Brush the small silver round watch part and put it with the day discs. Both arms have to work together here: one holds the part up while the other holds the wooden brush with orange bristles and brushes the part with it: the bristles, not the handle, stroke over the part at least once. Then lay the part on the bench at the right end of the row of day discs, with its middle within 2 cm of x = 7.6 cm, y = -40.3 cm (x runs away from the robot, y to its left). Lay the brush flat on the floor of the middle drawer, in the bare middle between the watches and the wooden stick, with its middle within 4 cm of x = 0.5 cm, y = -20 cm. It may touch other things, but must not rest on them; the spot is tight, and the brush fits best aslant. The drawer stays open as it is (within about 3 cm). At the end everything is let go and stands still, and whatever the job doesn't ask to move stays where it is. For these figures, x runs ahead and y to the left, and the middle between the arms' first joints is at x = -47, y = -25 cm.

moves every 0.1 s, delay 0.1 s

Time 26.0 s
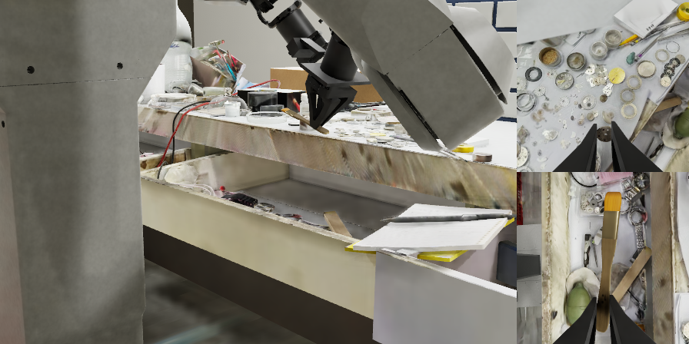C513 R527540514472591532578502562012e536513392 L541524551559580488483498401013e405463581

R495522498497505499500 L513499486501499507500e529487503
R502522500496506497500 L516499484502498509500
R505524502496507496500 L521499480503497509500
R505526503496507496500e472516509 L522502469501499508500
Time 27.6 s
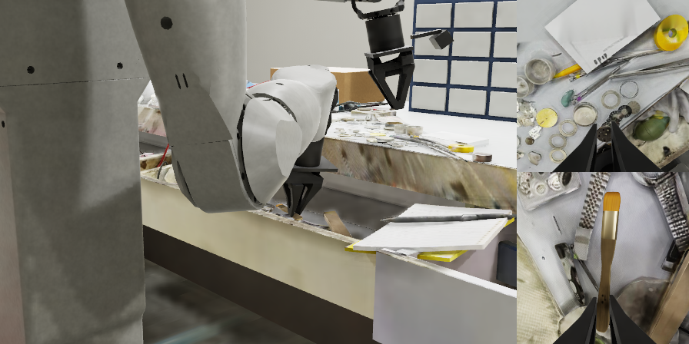C513 R519580524487598513594509532012e489531415 L564532522520598499497499400013e457455568

R498523510495506498500 L508512478
R503516504497504498500e478498518 L501516481
R510512498497503496500e480498513 L500517483
R507514497497502496500 L500517486
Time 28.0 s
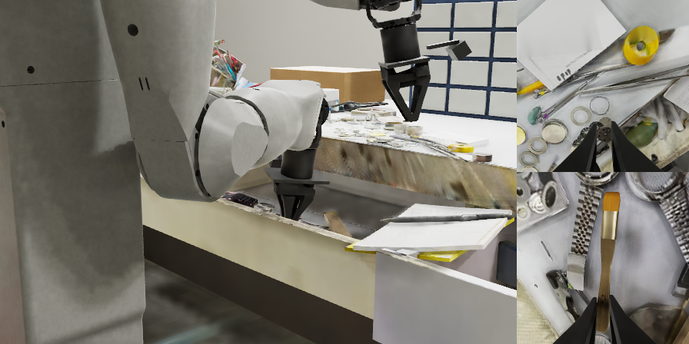C513 R518586528487599509596510526012e479530425 L567536513520598499496500400013e463457563

R500515497497502497500 L499515488
R503512495497502498500 L500509489
R506513494498501497500e489499504 L500507493
R506514494498501497500e489499504 L500508497
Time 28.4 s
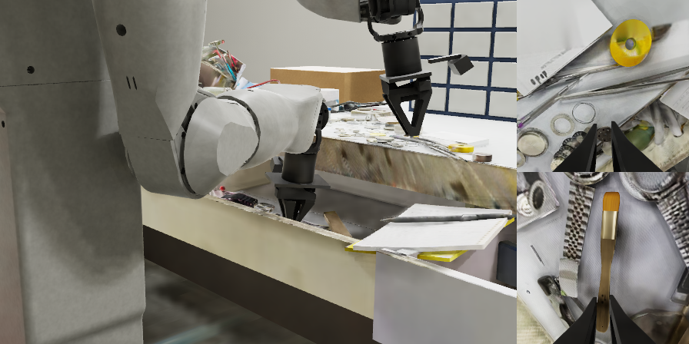C513 R518588529488599508596510525012e476529428 L567541509519598499496499400013e465460561

R503512495498501497500e499500498 L499506498e501503498
R503512494498501497500 L498507496
R507511493498501497500 L500506496
R510510492497501497500 L500507497
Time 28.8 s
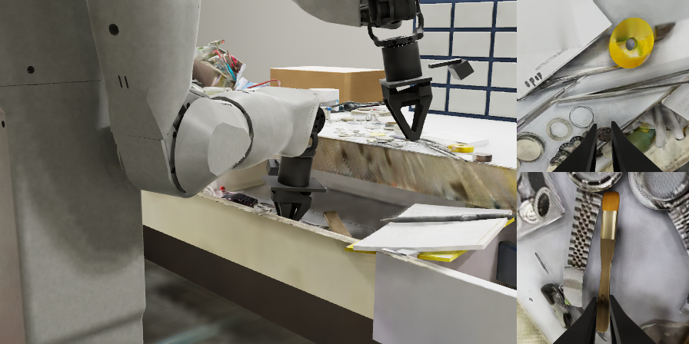C513 R516590530487599509596511525012e474529429 L567543509519598499496500400013e465461560

R509510492497501497500e496500501 L499509497
R509508493498501496500e496500500 L499509498
R507508492498501497500 L499506498
R505508493498501497500 L499503498
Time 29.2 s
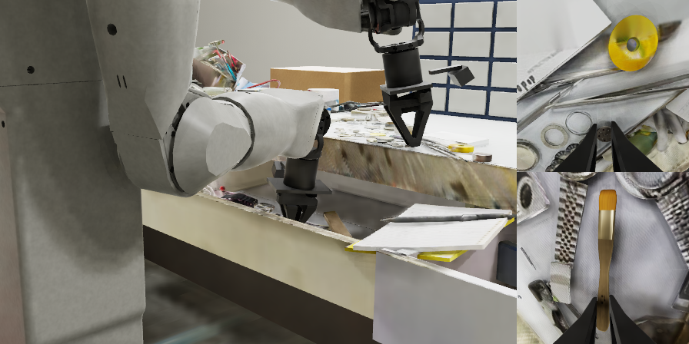C513 R518591529488599508596510525012e474529430 L567545508519598499496500400013e465462559

R505508493498501497500 L499501498
R503506495 L499501498
R502505495 L499501498
R501503497
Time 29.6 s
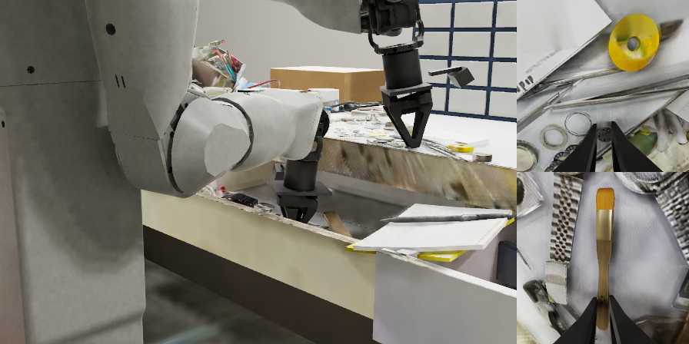C513 R519592529489599508597509524012e474529429 L567545508519598499496500400013e465463559

R501501499
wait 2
R501501500 L500502499
R500502500 L500503499
R500502500500500500514 L499502499500500501514
R500502500500500500511 L499501499500500501511
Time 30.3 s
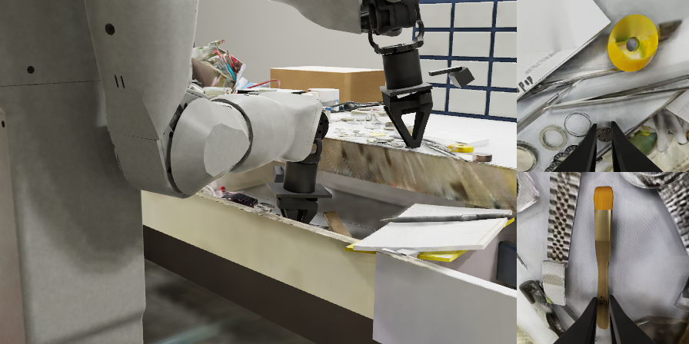C513 R519593528490599507597508524014e474529429 L567546508519598499496500400015e465463559

R499501500500500500506 L499501499500500500507
L500501502
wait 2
R501490500 L499492501
R501480499 L499482501
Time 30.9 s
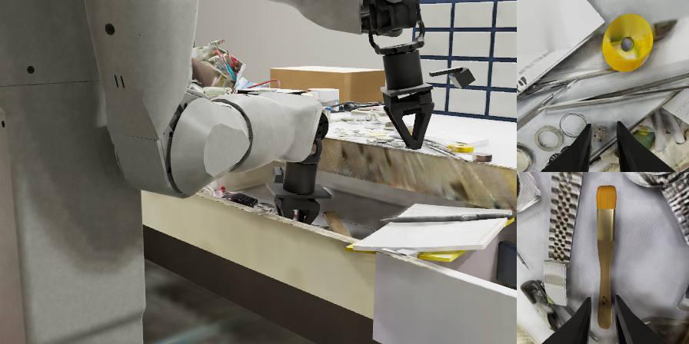C513 R519593528490599507597509524022e474529429 L567546507519598499496500400023e465463559

R499483500500499500505e506501496 L501483501500500500507e499494503
R500486498506498500505e495502490 L501480504500500496507
R497485495510497501500 L499476506501500493505
R492479490513497502506 L493469508500500491510
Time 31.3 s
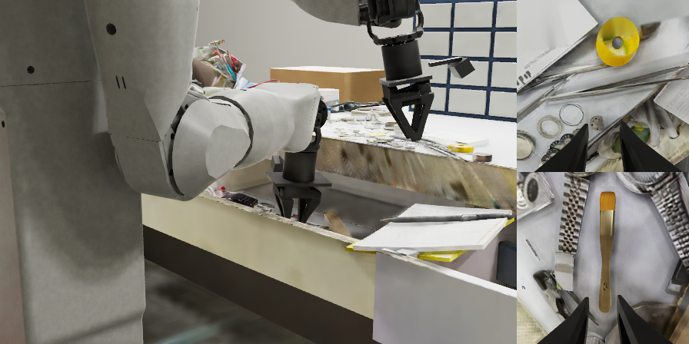C513 R519587528491599511596506526026e473530426 L566541506521598498496499400029e464461561

R492476488513497501506 L492464509500500490510
R495481490510497500509 L497474508500499493506
R496487493507498500507 L501488507e497489506
R497491495505499501500 L504495504e503492501
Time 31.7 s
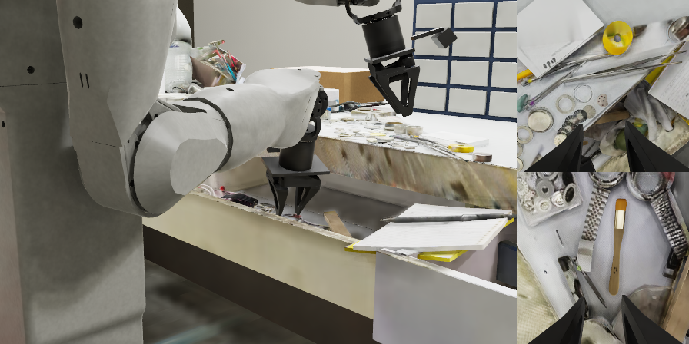C513 R516579524489596526595502530035e467531417 L563532508530595498496499400037e457459567

R498491496504499501500 L503496500
R499492497504499500500 L504496498
R498493498504499500500 L505497499
R498495498504499501500 L504499500
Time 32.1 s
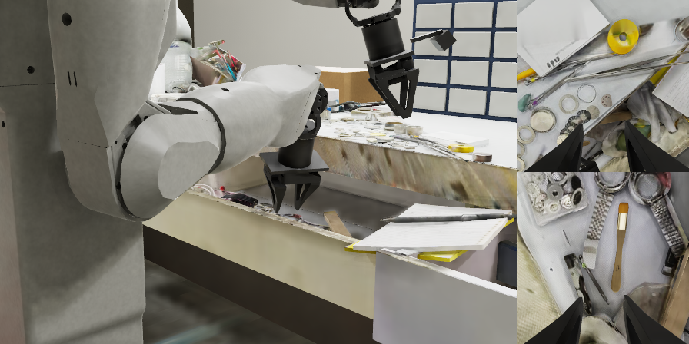C513 R516576523489595531595501531037e465531414 L563533509530595498497499400037e457458567

R498497499503499501500 L504501501
L502500500
R499500501 L502500499
R499501502 L502502499
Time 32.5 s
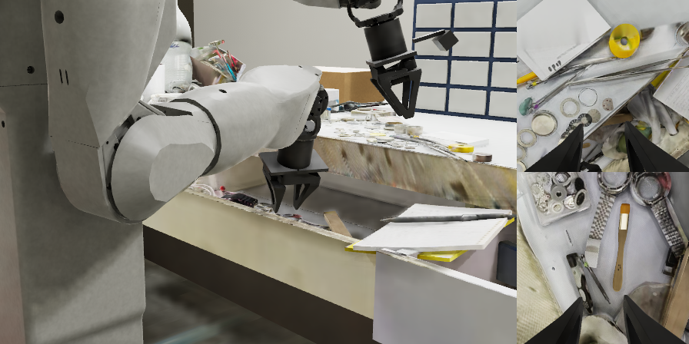C513 R515576522489594533595500532037e463531413 L564533509530595499497500400037e458458567

R499501502 L503503499
R500500500 L500500500
R500500500 L500500500
hold
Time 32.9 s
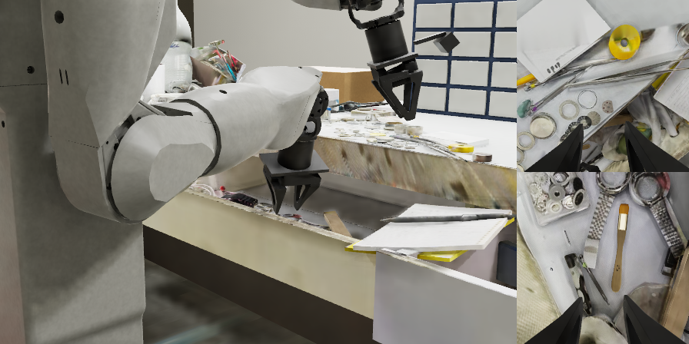C513 R515576522489594533595500532037e463531413 L564534509531595498497500400037e458458566

hold
hold
hold
hold
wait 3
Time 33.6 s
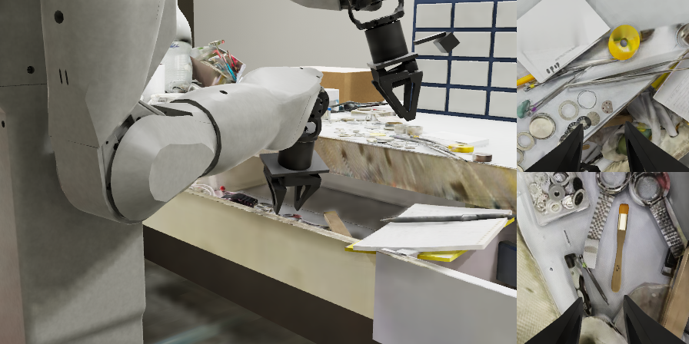C513 R516576522489594534595500532037e463531413 L564534509531595498497499400037e458458566

hold
hold
hold
hold
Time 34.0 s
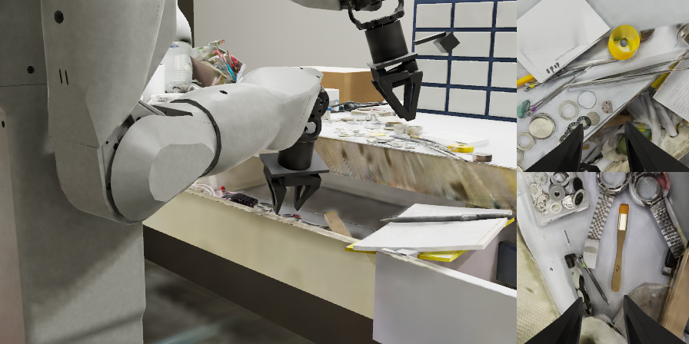C513 R516576522489593534595500532037e463531413 L564534509531595498497499400037e458458566

hold
hold
hold
hold
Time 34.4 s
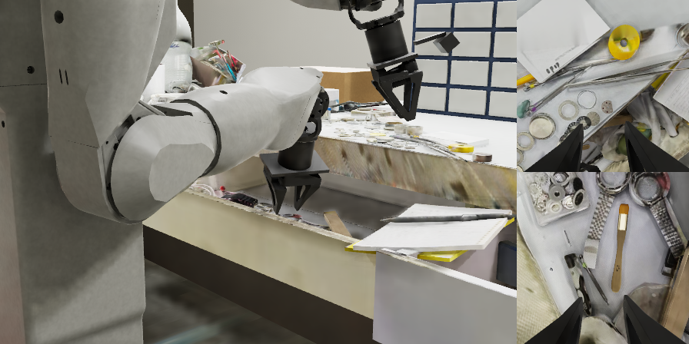C513 R516576522489593534595500532037e463531413 L564534509531595498497499400037e458458566

done
